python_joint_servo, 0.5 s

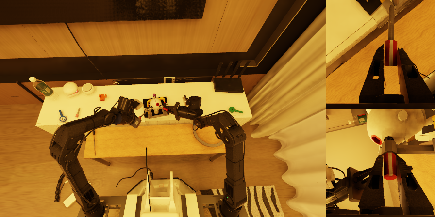R joints 24 108 -66 -37 37 69, 446 -34 157, 38 88 -30, -24 -22 -94, 15. L joints -36 92 -78 24 9 12, 381 124 168, 35 -34 -87, -61 -79 5, 14. Camera 34 -14 982, 45 0 -89, -1 -100 0
right.servo_j([0.412, 1.884, -1.151, -0.643, 0.650, 1.209])
right.gripper.move(0.015)
left.servo_j([-0.621, 1.598, -1.363, 0.421, 0.162, 0.209])
left.gripper.move(0.014)

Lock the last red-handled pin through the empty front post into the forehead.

right.gripper.move(0.000)
left.servo_j([-0.626, 1.630, -1.414, 0.428, 0.162, 0.206])
left.gripper.move(0.000)
